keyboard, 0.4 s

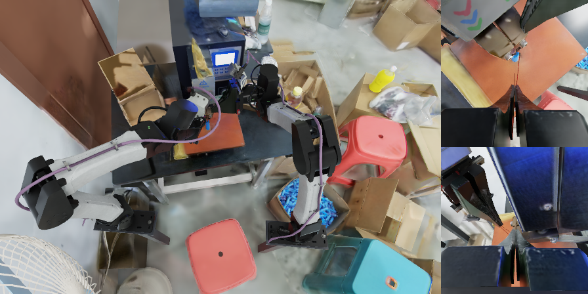R -11 654 483, -98 0 -19, -19 28 94, 0. L -68 692 420, 39 62 68, 87 1 -50, 1. Camera 861, 1 89 46, 100 -1 0

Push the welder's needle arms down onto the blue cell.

R> a1 r37 w2 i6 j2 L> x1
